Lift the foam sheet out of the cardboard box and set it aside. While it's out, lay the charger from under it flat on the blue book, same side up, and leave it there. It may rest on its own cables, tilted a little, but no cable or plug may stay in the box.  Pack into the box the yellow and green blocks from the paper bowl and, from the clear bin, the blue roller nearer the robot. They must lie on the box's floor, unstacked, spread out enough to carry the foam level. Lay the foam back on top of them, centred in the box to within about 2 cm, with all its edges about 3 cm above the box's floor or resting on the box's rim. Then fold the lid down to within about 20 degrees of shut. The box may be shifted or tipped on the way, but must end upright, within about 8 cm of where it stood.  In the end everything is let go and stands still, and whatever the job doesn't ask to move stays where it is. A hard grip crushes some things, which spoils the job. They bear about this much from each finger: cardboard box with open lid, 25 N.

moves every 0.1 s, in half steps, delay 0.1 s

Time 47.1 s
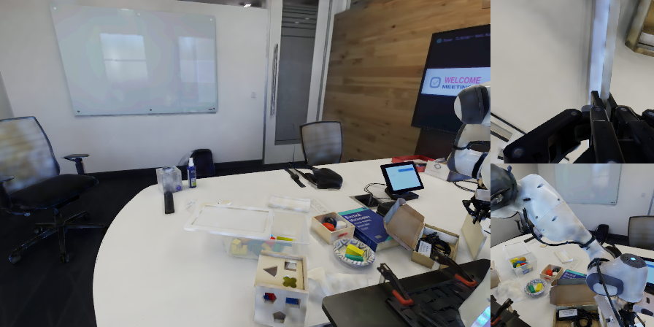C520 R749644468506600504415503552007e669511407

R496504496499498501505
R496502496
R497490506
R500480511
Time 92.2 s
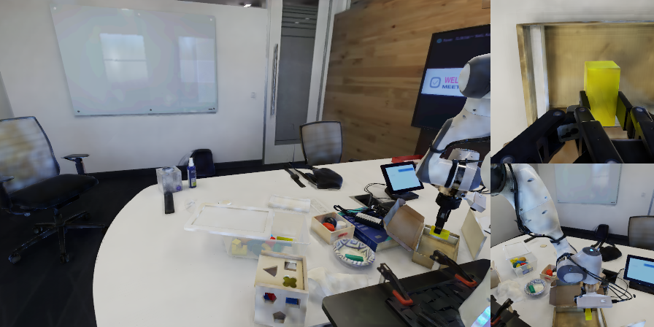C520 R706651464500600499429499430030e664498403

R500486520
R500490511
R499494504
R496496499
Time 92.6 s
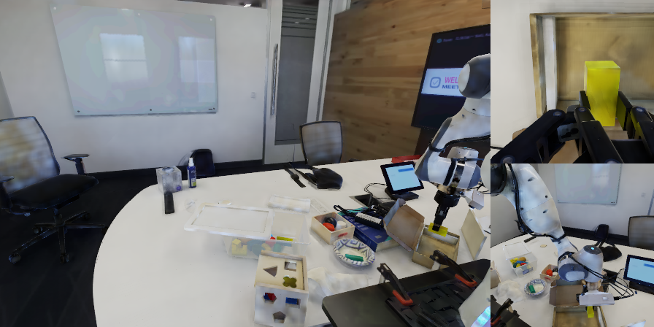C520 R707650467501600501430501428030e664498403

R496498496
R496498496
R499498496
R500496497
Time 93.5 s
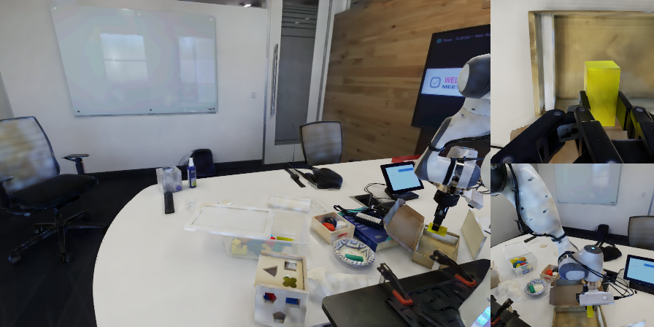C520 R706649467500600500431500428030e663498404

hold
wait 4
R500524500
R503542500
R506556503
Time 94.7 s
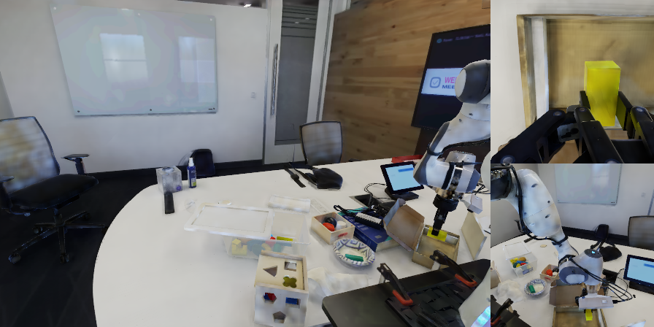C520 R706655465499600497431498428030e664501405

R511540520
R511540520506500500490
R511540520507500499490
R510542518507500499490
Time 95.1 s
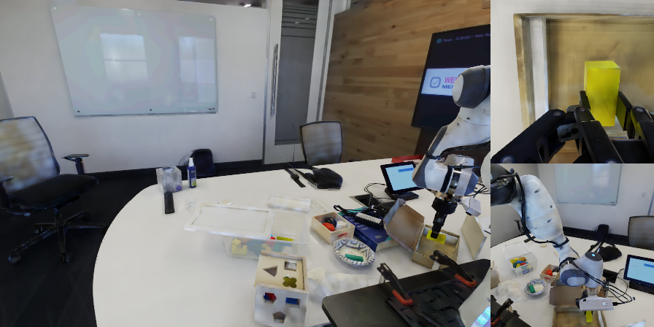C520 R706658465500600497431497427030e664504407

R510540518507500499490
R510534518507500499490
R510528518507500499490
R510522518508500500514
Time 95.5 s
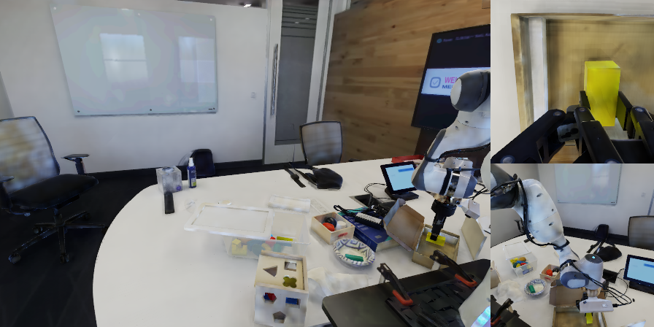C520 R706661465500600496431497427030e665506407

R509520517507500501514
R509520517507500501514
R506520517507500501513
R506520514506500500500
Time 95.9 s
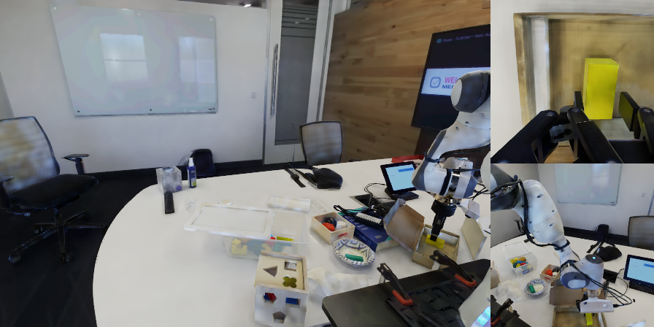C520 R707661466500600498431498427044e665507407

R504516510
R503510506
R500502503
hold
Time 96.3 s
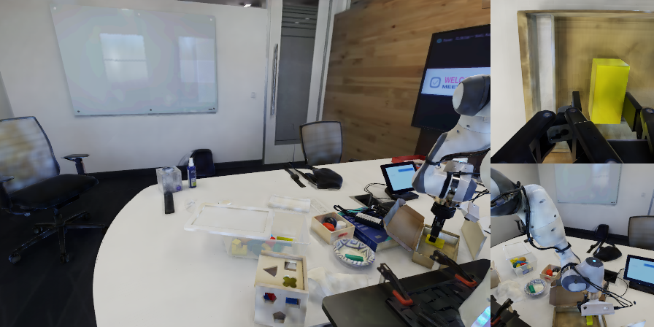C520 R707664467500600500431499428044e667509407

R500494500
R499494499
R500496497
R499496496
R499496496
R499496496
R499496496
R499496496
R499496496
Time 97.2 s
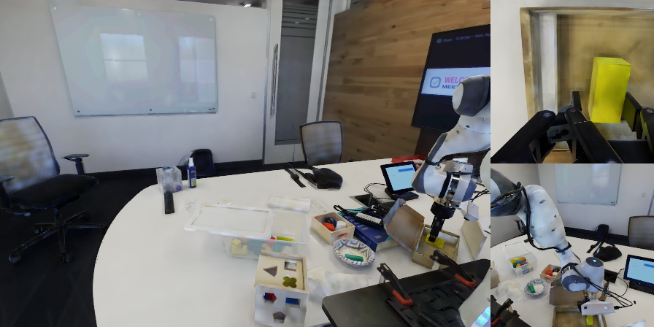C520 R707664468500600500431500427044e667510407

R499496496
R499496496
R499496496
R499496496
R499496496
R499496496
R499498496
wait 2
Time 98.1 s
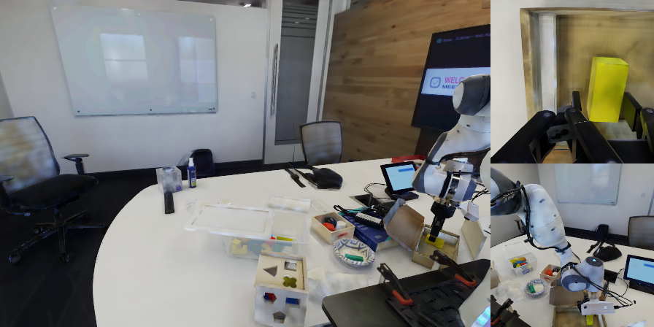C520 R707663467500600500432500427044e667509407

hold
R500456500
R500412500
R486372494
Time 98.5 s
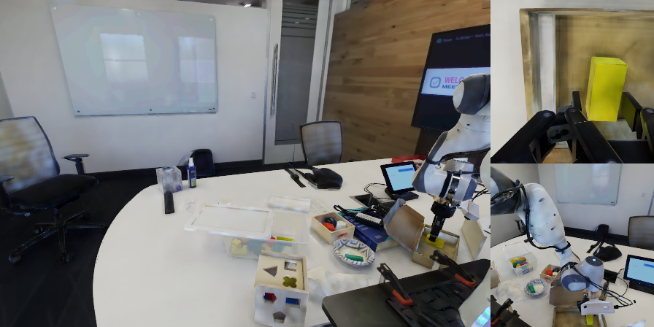C520 R708660468500600500432500427044e666505406

R469348486499498501500
R433342471496492501500
R402346457496488501500
R376358446496484501500
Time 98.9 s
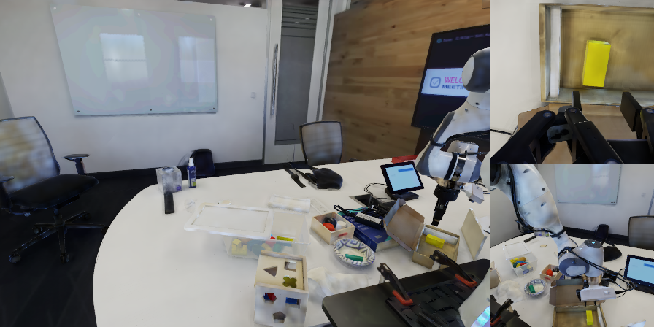C520 R704641468500600501434501425044e662492400

R364368439496482501500
R351390432497482500500
R345410429497482500500
R338440425497482500500
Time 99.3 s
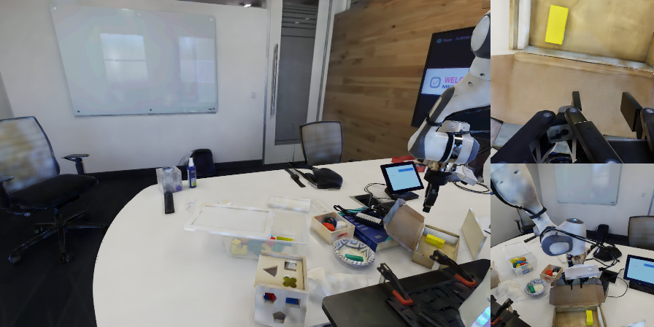C520 R684623462500600500442500418044e651475389

R335464428499482499500
R333480434500482500500
R333490442503482500500
R334494446504482499500
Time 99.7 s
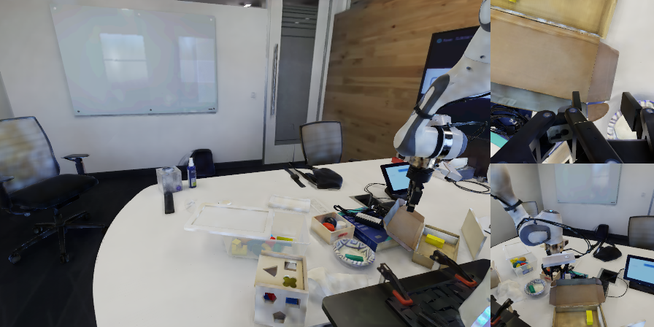C520 R654618450499600498453498412044e641465378

R335494451504482499500
R338510453506480500500
R341526456506480500500
R362568463506480500500
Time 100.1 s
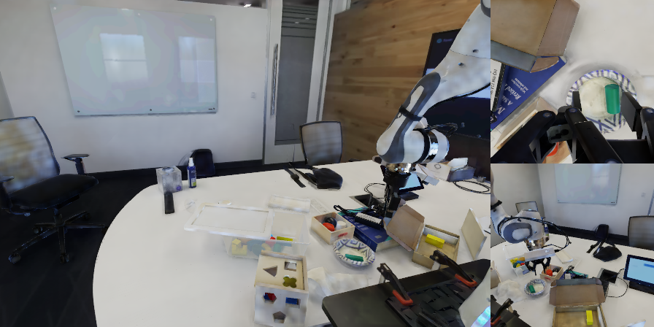C520 R629619441500600498464498407044e633464376

R381604470503480500500
R404642481503482500500
R415670489501482501500
R443638503500490500500
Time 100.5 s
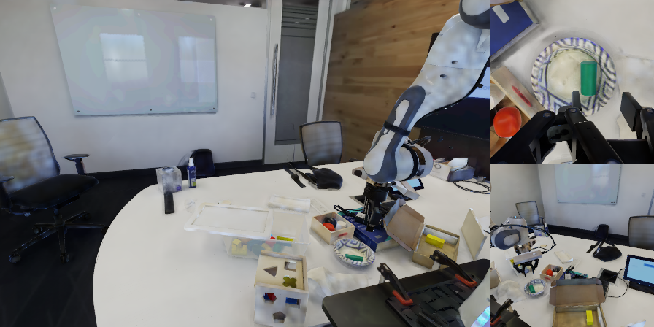C520 R612633433500600500475500403044e626469382

R466596517
R483554531
R493526538
R496514535
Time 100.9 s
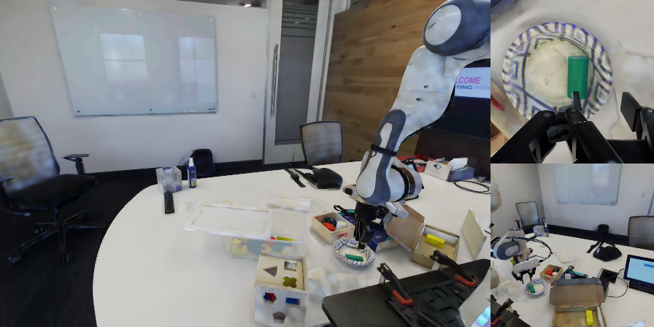C520 R608643432500600498477498403044e622477392

R499512530
R499514521
R500514511
R499510504
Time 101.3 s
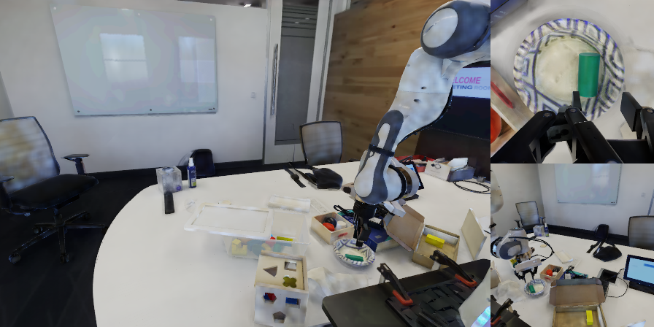C520 R608644435500600499477499403044e621478393

R499506501
hold
hold
R500496500
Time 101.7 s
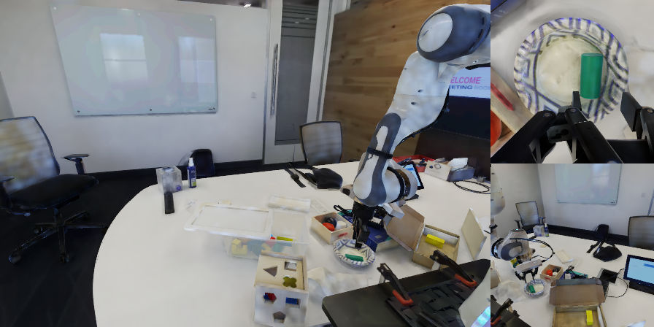C520 R608645436500600499476500403044e621480395

R501496499
R501496499
R501496499
R500496497
R500496497
R500496497
R500526500
R500550500501502501500
R500570500
R500568500
R500568503
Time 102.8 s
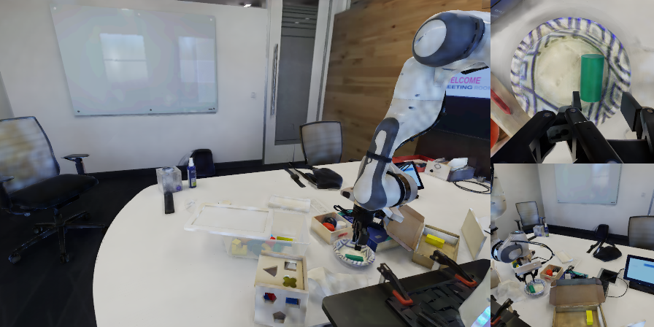C520 R608649435500600500476500403044e620482397

R499562507500502500500
R499556510
R500550508
R499538507
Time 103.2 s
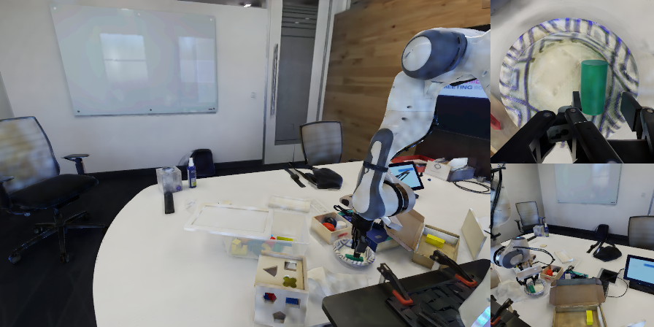C520 R608657435500600500475500403044e619489402

R499534507
R497532506
R497532506
R499532504
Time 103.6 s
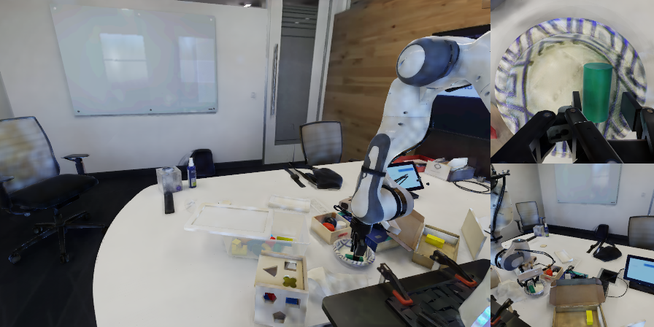C520 R608660435500600500475500403044e618493404

R499534504
R499530504
R497524503
R497518503
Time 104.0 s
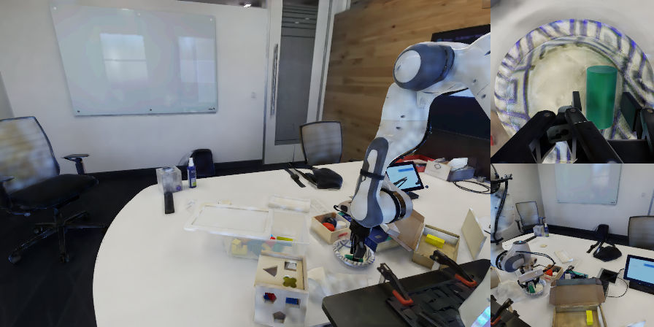C520 R608663436500600500475500403044e618495406

R497514503
R497512503
R499512501500502500460
R499510501500502500460
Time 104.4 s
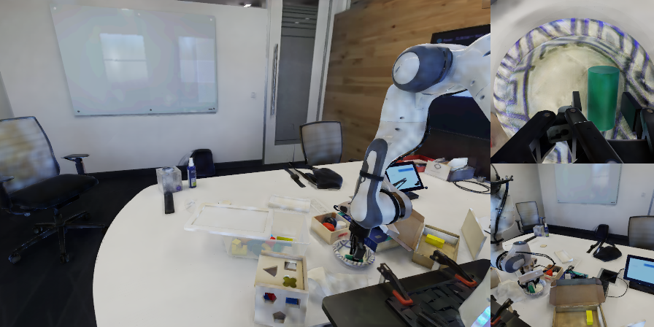C520 R608663436500600500475500403040e618496406

R499508501500500500461
R501506501500500500471
R501506501500500500471
R501506501500500500471
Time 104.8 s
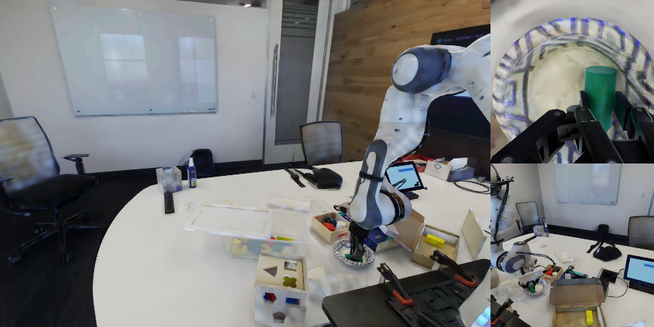C520 R608664436500600500475500403030e618494405

R501506501
R500506500
R500506500
R500504500
R500504500
R500504500
R500504500
R500504500
R500504500
R500504500
R500504500
R500504500
R500504500
R500504500
R500504500
R500504500
R500504500
R501460501
R501416501
R510368501497504500490
R521328496497506500490
R542296485494512500490
R561282478494516500490
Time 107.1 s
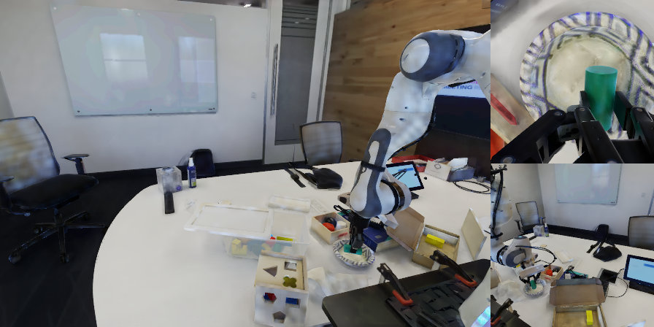C520 R608650441500600502472502404030e621484398

R592292472494520500490
R611308469494522500490
R641356470496522501490
R661400473494520503490
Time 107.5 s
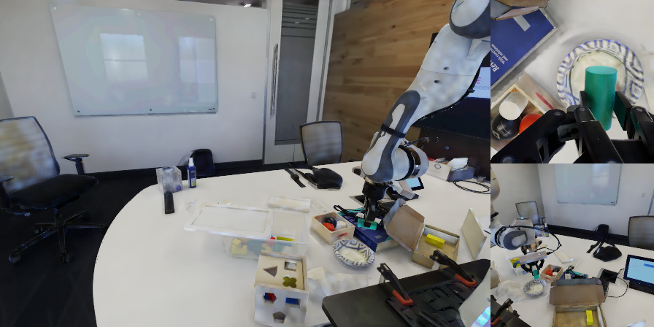C520 R623624444501600502461502408030e631468382

R672442476494518503490
R678468481494516503490
R672488487494516503490
R668498497494516506490
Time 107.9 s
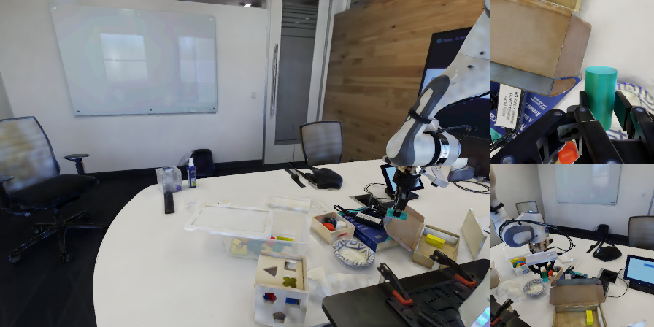C520 R651619445502600502450503413030e640464376

R653522504494516506490
R643546509494516506490
R626574509494514506490
R613594510496514507490
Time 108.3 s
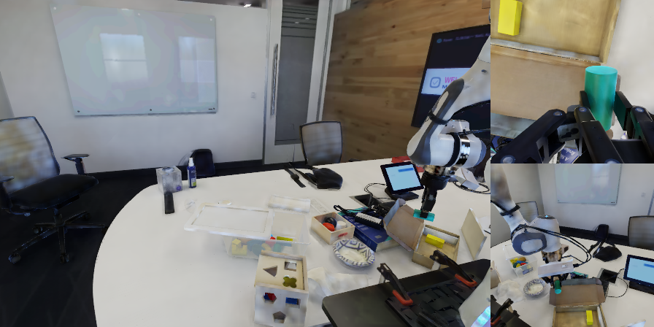C520 R673622446503600501442503418030e648467379

R608608516497514506490
R605614519500514506490
R603614523500514506490
R602612527501514507490
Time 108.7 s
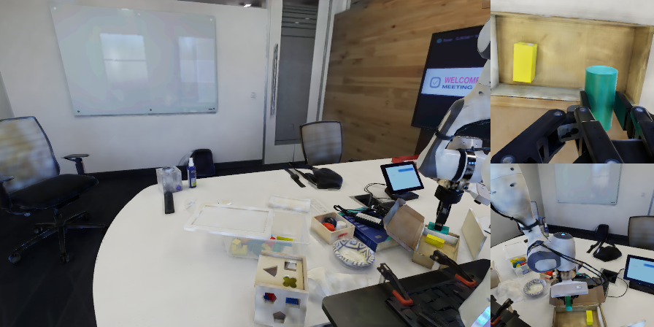C520 R693639447503600498434501425030e659480392

R568576525503510506490
R536542524504504507490
R504510521504500507490
R490490518506498508490
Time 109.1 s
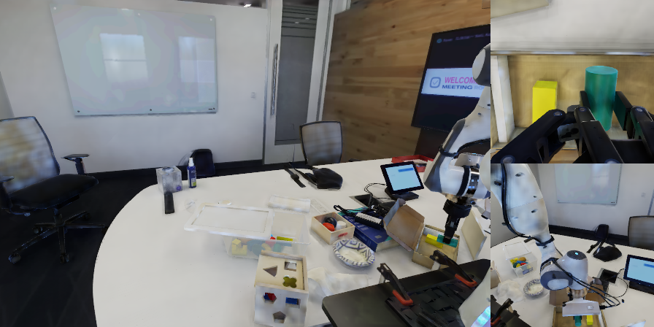C520 R703651448503600497431500428030e666491398

R486482514506498508490
R487480507504498507490
R493482501503498506490
R496482496
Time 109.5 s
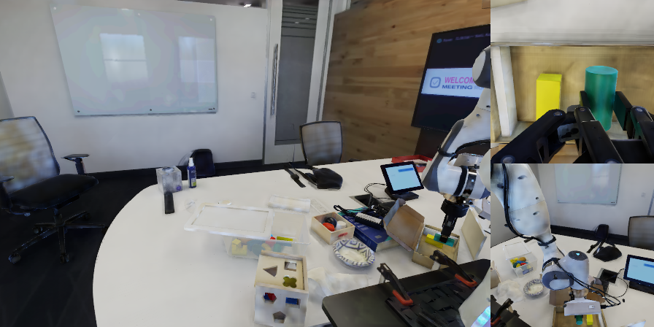C520 R702651450502600499431501428030e667492398

R494484494
R493488490
R491494489
R491498489
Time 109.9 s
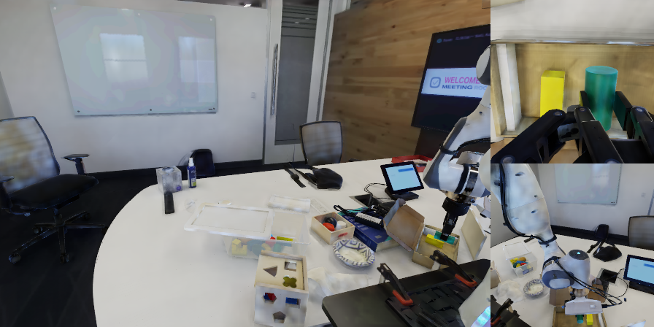C520 R703649451500600501431501427030e667491397

R493500493
R496500496
hold
hold
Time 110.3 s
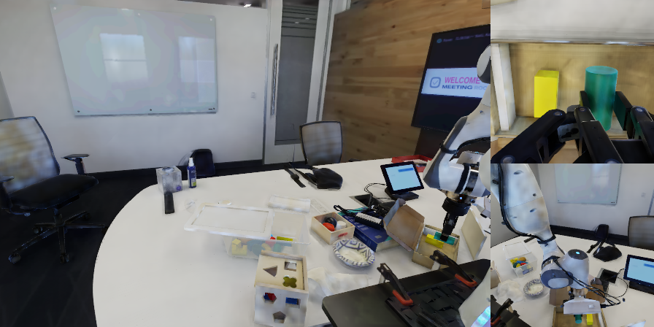C520 R701649450500600500432500427030e667490397

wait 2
R501524501
R501542501
R501556501
R504564504
R509564511
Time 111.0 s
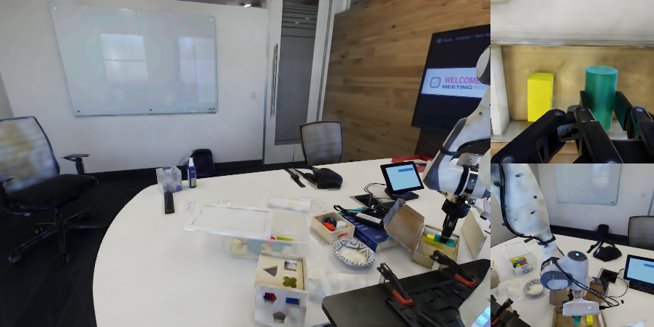C520 R700652448499600498432497427030e668492398

R513554518
R514550520506502497490
R516544521506502497490
R516544521506502497490
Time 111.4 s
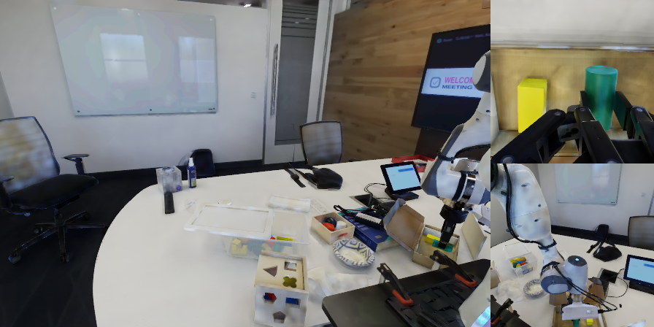C520 R700656447499600497432497427030e668495399

R516542521506502497490
R514544520506502497490
R514542520506502497490
R513536518506502497490
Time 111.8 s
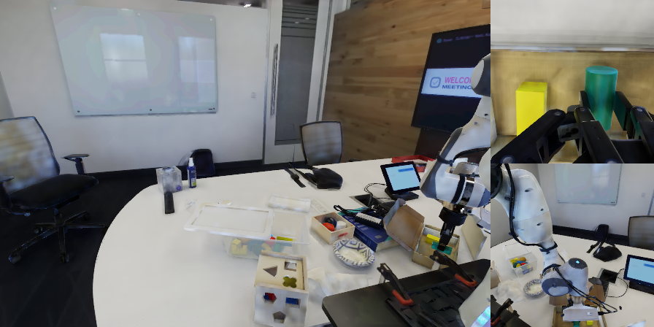C520 R700659447498600497432497427030e669497400

R513530518506502497490
R513526518506502497514
R513524518506502497514
R513522518506502497514
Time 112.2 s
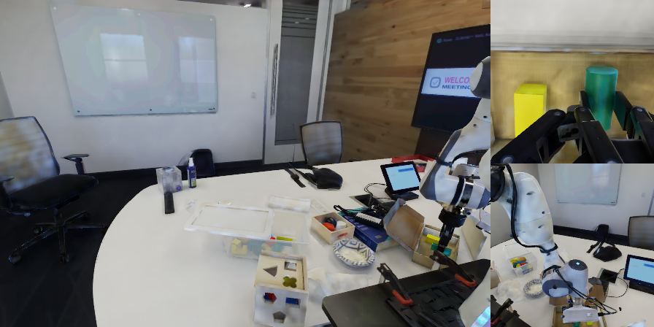C520 R700661448499600498432497427038e670499401

R511522514504502499506
R507516510
R503510506
R501502504
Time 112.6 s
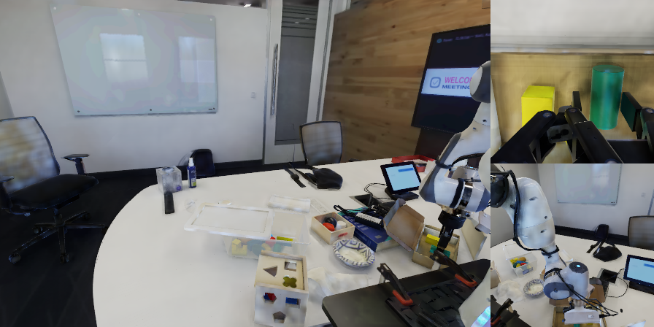C520 R702663449499600499431499428044e671501402

hold
R500494500
R499494499
R499496496
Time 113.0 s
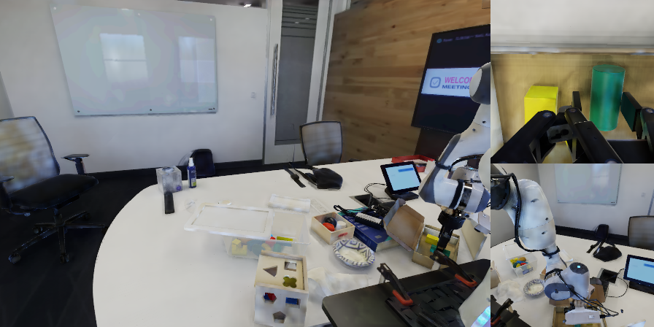C520 R702664450499600500431499428044e671502402

R499496496
R499496496
R499496496
R499496496
R499496496
R499496496
R499496496
R499496496
R499496496
R499496496
R499496496
R497496497
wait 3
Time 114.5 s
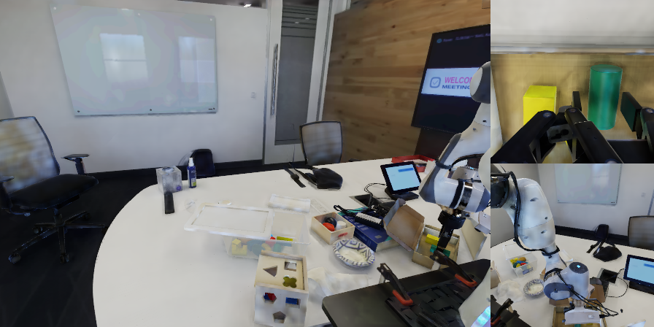C520 R702663450499600500431499428044e671501402

R500454500
R499406501
R480364500499498499491
R462336496499496499491
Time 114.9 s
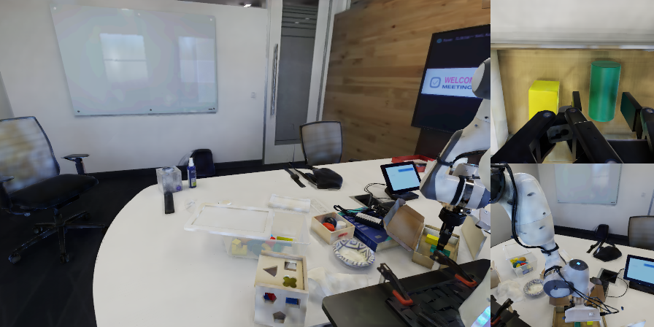C520 R702656451500600501431500428041e668495398

R419332491497492500494
R387336487497488500500
R357352486496486499500
R344366484496484499500
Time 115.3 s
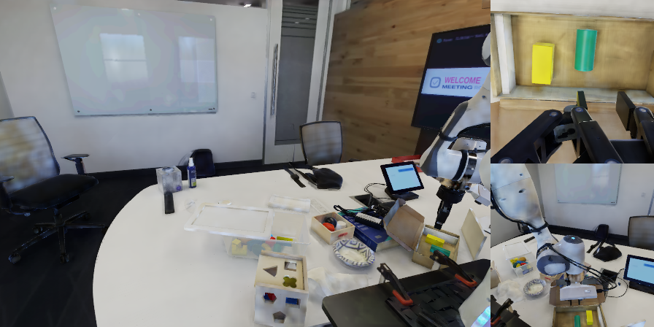C520 R691635453499600501434500425035e660479390

R332396486496484499500
R326420486499484499500
R320454489499484499500
R316476493499484499500
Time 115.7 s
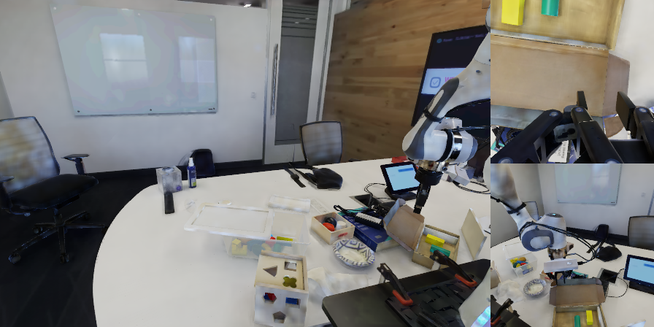C520 R662618452500600500442500419035e645467380

R312494497499486499500
R312502503500486500500
R313508507500486500500
R315512512500486500500
